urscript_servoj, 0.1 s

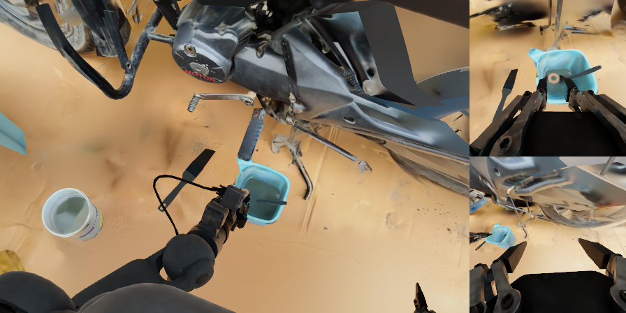R joints -127 65 69 135 33 -26 -23, 290 -335 375, 77 20 -61, 24 -97 -1, 101. L joints 85 -71 0 -109 -26 28 -30, 370 88 166, 71 -11 -69, -12 -99 3, 24. Camera 113 10 1214, 31 12 -94, 37 -93 0
servoj([-2.2240, 1.1395, 1.2020, 2.3571, 0.5821, -0.4470, -0.4035]) # right
rq_move(0) # right
servoj([1.4765, -1.2344, 0.0026, -1.9042, -0.4619, 0.4909, -0.5297]) # left
rq_move(195) # left

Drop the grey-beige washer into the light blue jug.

servoj([1.3962, -1.2760, 0.0529, -1.8653, -0.4479, 0.5906, -0.5443]) # left
rq_move(210) # left
